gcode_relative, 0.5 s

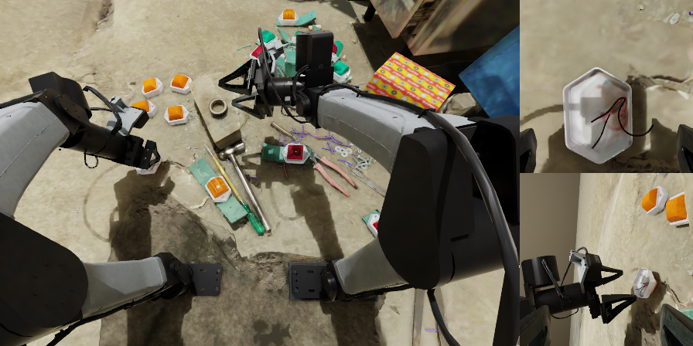R 392 61 211, 15 97 -21, 14 -23 -96, 71. L 298 309 92, 28 -4 -96, -24 -97 -3, 89. Camera 62 -2 563, 37 0 -93, 1 -100 1

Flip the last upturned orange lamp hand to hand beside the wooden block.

T1 G91 G1 X1.1 Y-0.4 Z2.0 A0.0 B0.0 C0.0 S65.6
T2 G91 G1 X-11.9 Y5.7 Z2.0 A0.4 B-0.6 C-0.4 S90.2
